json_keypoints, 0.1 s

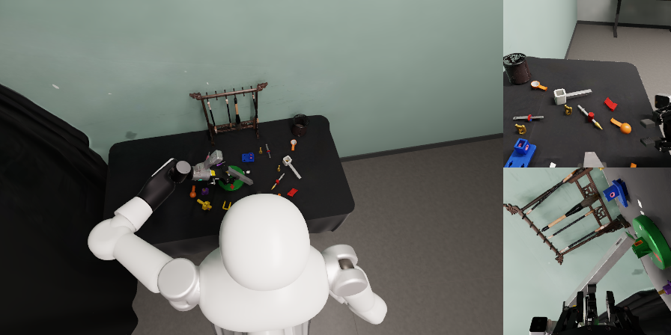R 352 -24 143, 94 33 0, -17 48 -86, 28. L 451 67 177, 9 -84 -53, -99 -13 4, 20. Camera -40 21 1267, 43 -2 -90, -10 -99 -2
{"right": {"points": [238.4, -63.9, 142.3, 355.6, -35.7, 163.3, 347.5, -12.4, 121.8]}, "left": {"points": [439.8, 168.2, 240.6, 430.8, 64.7, 177.4, 470.5, 69.9, 175.9]}}

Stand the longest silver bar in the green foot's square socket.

{"right": {"points": [238.4, -63.9, 142.5, 355.7, -35.8, 163.4, 347.5, -12.4, 121.7]}, "left": {"points": [472.2, 168.0, 282.6, 470.1, 82.7, 197.7, 490.0, 84.5, 197.7]}}
